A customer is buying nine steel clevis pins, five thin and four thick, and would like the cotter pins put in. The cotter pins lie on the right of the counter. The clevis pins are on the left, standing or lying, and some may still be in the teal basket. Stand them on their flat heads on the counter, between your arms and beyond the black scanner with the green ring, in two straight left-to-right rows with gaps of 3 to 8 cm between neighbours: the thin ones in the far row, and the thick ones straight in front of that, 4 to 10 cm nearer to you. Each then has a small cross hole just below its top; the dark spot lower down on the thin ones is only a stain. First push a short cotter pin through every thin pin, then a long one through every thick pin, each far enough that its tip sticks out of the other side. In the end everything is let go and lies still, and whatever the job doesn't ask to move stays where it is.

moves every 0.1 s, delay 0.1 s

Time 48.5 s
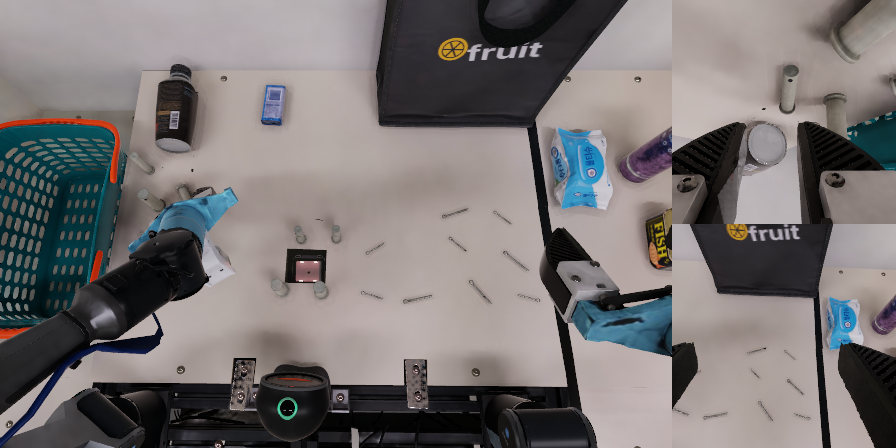C573 R565590273499564577600497503096 L438656305472577557414506450033

L493503500499502505500
L494503500499501503500
L494503499499501503500
L494503499499501503500
L494503499499500503500
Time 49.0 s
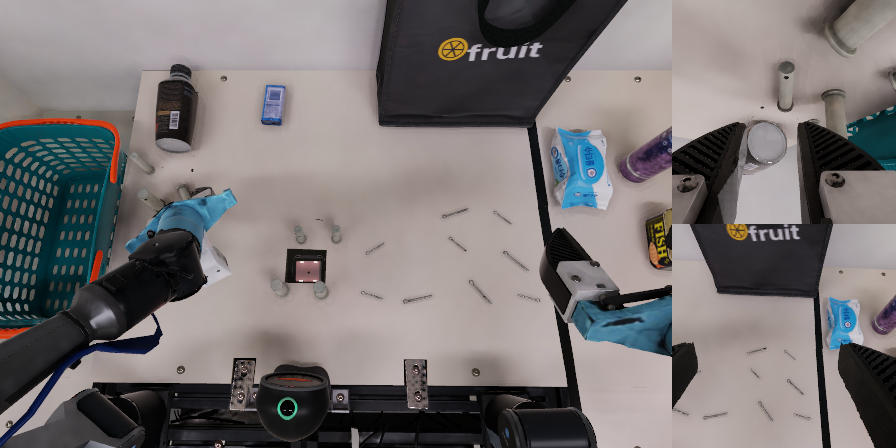C573 R565590273499564577600497503096 L437656305472576558412504452033

L495503499
L497502499
L497503499
L497502499
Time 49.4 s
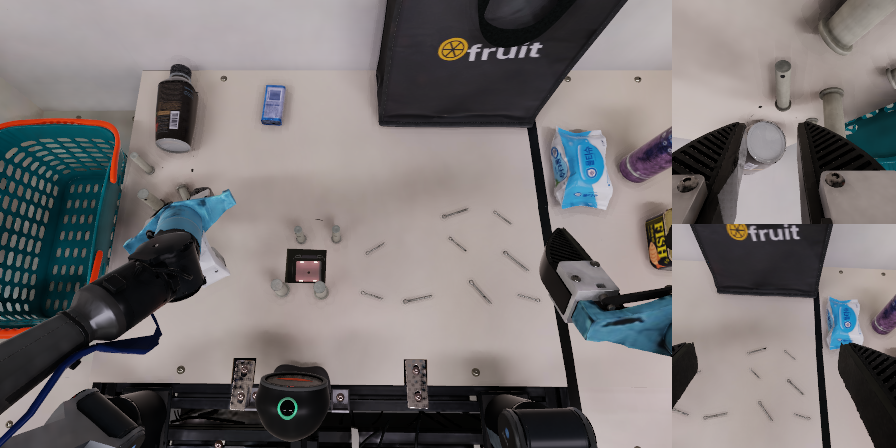C573 R565590273499564577600497503096 L437656305471576558412503452033

L497502499
L498501499
hold
hold
hold
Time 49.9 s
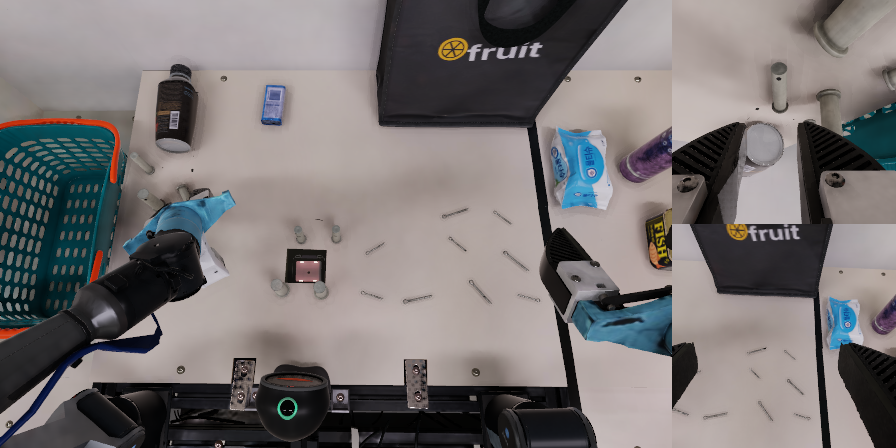C573 R565590273499564577600497503096 L436657305470576558412502452033

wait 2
L498508502
L496517504499501500500
L496522507
L499521508
